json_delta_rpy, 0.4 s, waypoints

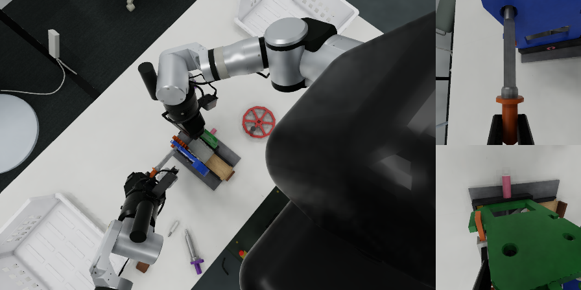R 366 0 153, -26 16 -95, -97 -2 26, 44. L 360 190 151, 47 -41 -78, -86 -2 -51, 16. Camera 170 86 932, 13 -14 -98, -75 -66 0

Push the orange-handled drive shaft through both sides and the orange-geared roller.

{"right": {"position": {"x": 0.0, "y": -0.1, "z": 0.0}, "rotation": {"roll": 0.4, "pitch": 0.0, "yaw": 0.3}, "grip": 0.00}, "left": {"position": {"x": 0.0, "y": -6.7, "z": 0.5}, "rotation": {"roll": -0.1, "pitch": -0.1, "yaw": 0.0}, "grip": 0.00}}
